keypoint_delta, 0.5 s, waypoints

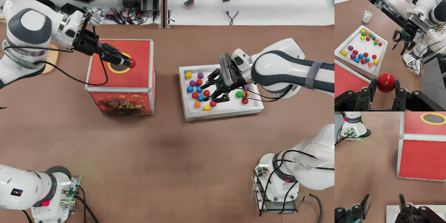R 168 727 385, -69 72 -8, -12 0 99, 50. L -134 592 438, 83 54 -10, 26 -55 -80, 34. Camera 1027, 2 92 38, 100 -2 0

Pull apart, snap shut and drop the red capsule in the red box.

R520607551629564521633564513 L457534587434587553457531507
